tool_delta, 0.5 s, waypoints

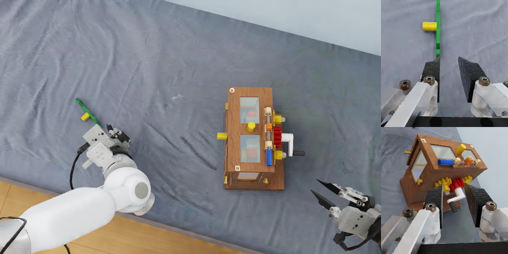R 266 1156 257, -64 42 64, 41 -52 75, 25. L -216 1360 453, -29 68 68, 74 -29 60, 21. Camera 1417, 0 95 32, 100 0 0

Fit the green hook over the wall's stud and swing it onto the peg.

R500500500500500500501 L502488513502505497499
